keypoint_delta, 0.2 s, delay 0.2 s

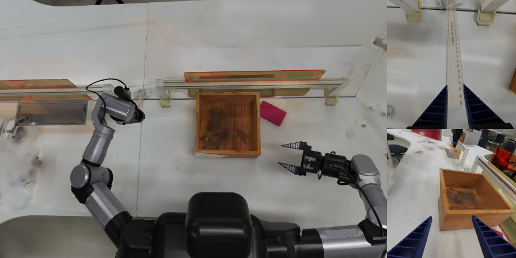R 294 1173 170, -91 34 26, 18 -24 95, 71. L -339 1197 332, -2 99 12, 99 0 11, 28. Camera 1406, -6 97 24, 100 6 0

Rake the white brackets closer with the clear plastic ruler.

R500500500499501496500499504 L506491447474502481529502488
